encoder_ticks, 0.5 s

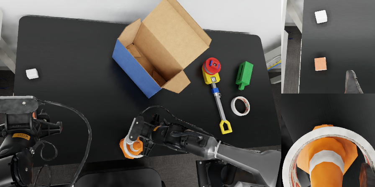R joints 60 100 -58 -1 38 -4, 186 1 102, 11 21 -97, 90 -43 1, 11. L joints 11 58 -49 -9 53 14, 259 317 269, 56 -3 -83, -6 -100 0, 37. Camera 163 197 850, 22 -27 -94, -12 -96 25
2726,3188,1391,2032,2478,1997,11,2171,2705,1487,1940,2649,2212,37

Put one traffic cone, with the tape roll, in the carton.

2729,3201,1403,2034,2459,1993,26,2171,2705,1487,1940,2649,2212,38
